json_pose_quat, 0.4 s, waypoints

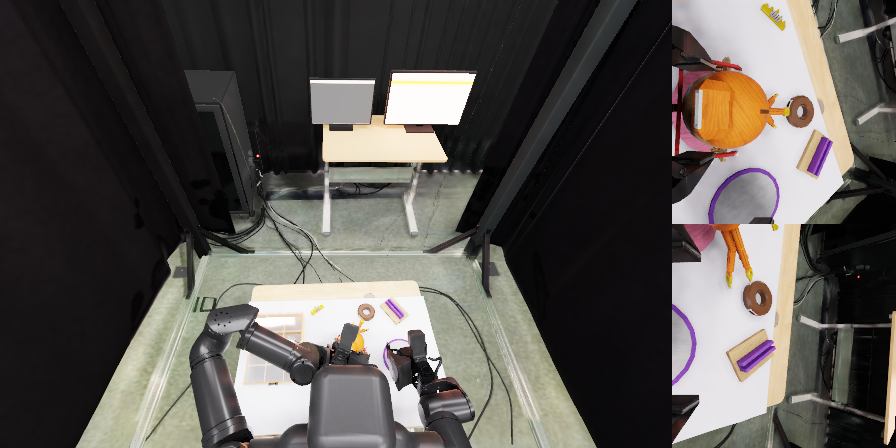R 364 -237 151, 82 8 -57, 12 -99 3, 105. L 333 -41 158, 59 -26 -77, -41 -91 -1, 74. Camera -42 38 1211, 68 -4 -73, -3 -100 2
{"right": {"position": [0.364, -0.237, 0.151], "rotation": [0.016, -0.884, -0.057, -0.464], "gripper": 0.105}, "left": {"position": [0.333, -0.041, 0.158], "rotation": [0.068, 0.919, -0.198, 0.335], "gripper": 0.074}}

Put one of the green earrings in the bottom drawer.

{"left": {"position": [0.312, -0.033, 0.187], "rotation": [0.069, 0.919, -0.196, 0.336], "gripper": 0.075}}
